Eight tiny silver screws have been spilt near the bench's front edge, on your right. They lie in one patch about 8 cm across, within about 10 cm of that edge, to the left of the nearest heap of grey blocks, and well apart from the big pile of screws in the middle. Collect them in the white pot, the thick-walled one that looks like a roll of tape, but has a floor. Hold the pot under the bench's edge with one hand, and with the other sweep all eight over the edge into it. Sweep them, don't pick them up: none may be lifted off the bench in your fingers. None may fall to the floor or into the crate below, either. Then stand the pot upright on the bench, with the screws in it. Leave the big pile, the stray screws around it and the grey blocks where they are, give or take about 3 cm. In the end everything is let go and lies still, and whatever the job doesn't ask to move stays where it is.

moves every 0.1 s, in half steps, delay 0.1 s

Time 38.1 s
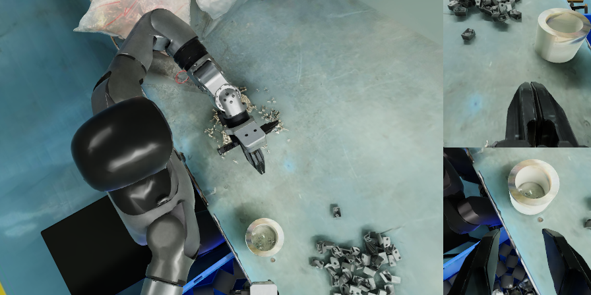C578 R520775240497575567600500504037e477732213 L523787295541545421411499454000e472756361

hold
hold
hold
hold
hold
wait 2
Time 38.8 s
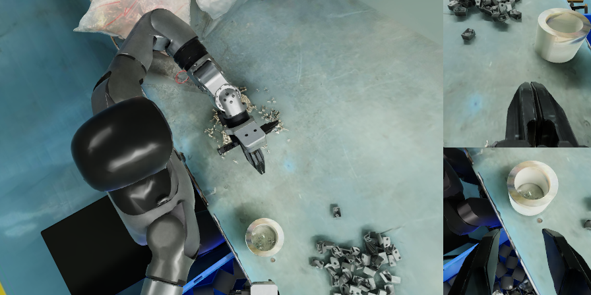C578 R520775240498574567600500503037e477732213 L523787295541545421411499454000e472756361

hold
hold
hold
hold
hold
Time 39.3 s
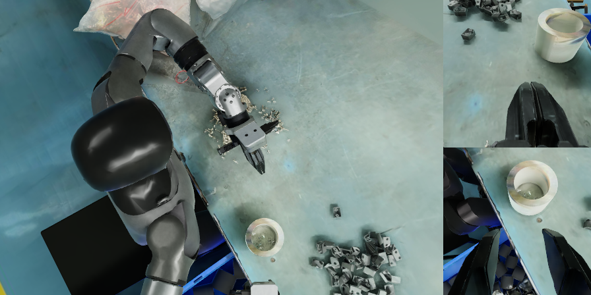C578 R521775240498574567600500503037e477732213 L523787295541545421411499454000e472756361

hold
hold
hold
hold
hold
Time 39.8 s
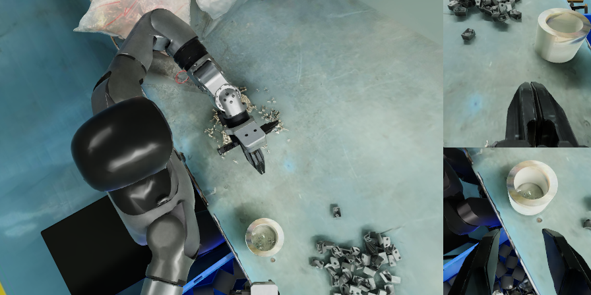C578 R521775240498574567600500503037e477732213 L523787295541545421411499454000e472756361

done
